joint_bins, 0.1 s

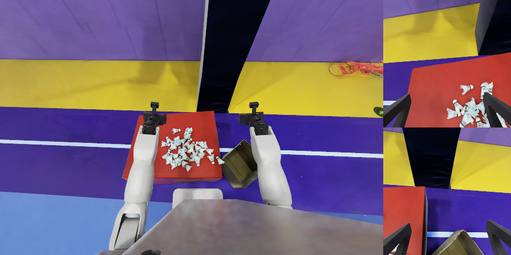R joints 5 -9 -1 98 -1 -40 0, 601 -298 568, 80 -9 -60, -1 -99 13, 89. L joints -5 9 -1 -97 -1 39 1, 608 285 561, 80 7 -60, -3 -99 -15, 89. Torso joints -64. Base. Camera 161 59 1268, 45 0 -90, 0 -100 0

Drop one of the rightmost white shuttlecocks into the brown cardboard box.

128 128 128 128 128 128 128 253 128 128 128 128 128 128 128 255 122 128 128 128
